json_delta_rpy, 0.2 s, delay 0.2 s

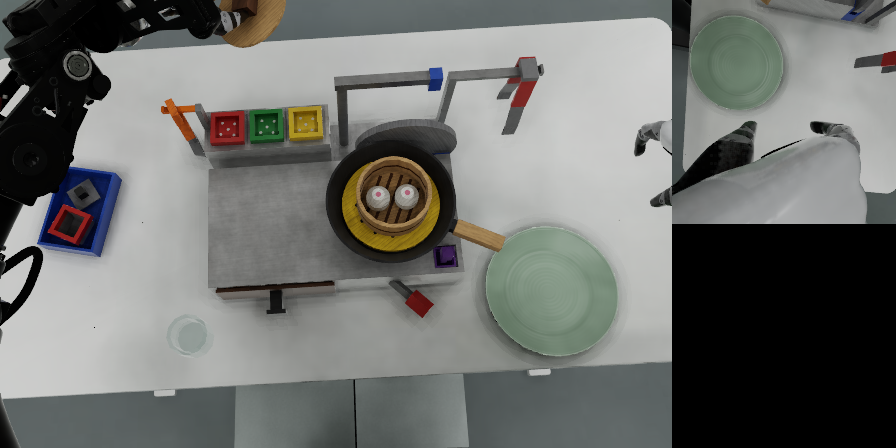R 393 -345 215, 6 19 -98, 98 16 9, 50, tips -1 116 195, 2 182 210, -15 120 159, -37 126 154, -58 132 150. L 611 96 272, 11 -70 -71, 99 3 13, 21, tips 6 107 200, 7 164 213, 18 115 159, 40 119 155, 62 123 151. Camera 150 -4 866, 30 1 -95, -5 -100 -3

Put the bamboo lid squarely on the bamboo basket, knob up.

{"right": {"grip": 0.58}, "left": {"position": {"x": -34.4, "y": -39.0, "z": -10.4}, "rotation": {"roll": 3.5, "pitch": 0.3, "yaw": -5.9}, "grip": 0.00}}
